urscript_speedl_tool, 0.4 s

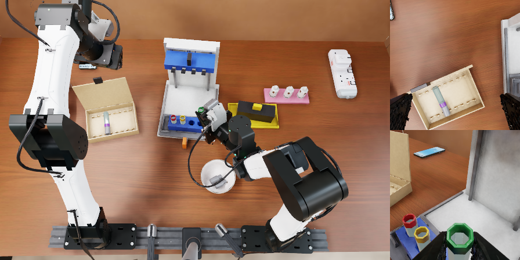R 18 760 404, -61 25 75, 77 -3 64, 17. L -259 645 507, 7 95 30, 98 -1 -19, 75. Camera 886, 0 91 41, 100 0 0

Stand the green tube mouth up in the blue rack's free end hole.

speedl(in_tool([-0.002, 0.016, -0.001, -0.08, 0.00, 0.00]), a=5) # right
rq_move(255) # right
speedl(in_tool([-0.058, -0.270, 0.015, 0.16, 0.05, -0.41]), a=5) # left
rq_move(37) # left
